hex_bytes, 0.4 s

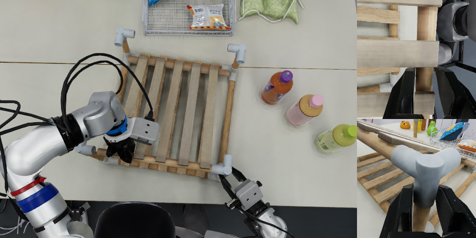R 112 823 96, -57 21 80, 81 -6 59, 21. L -113 791 127, 19 87 -45, -12 -43 -89, 22. Camera 947, 0 96 26, 100 0 0

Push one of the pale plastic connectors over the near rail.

8088257F37C48067FADD47F07B36E083B8898018F3
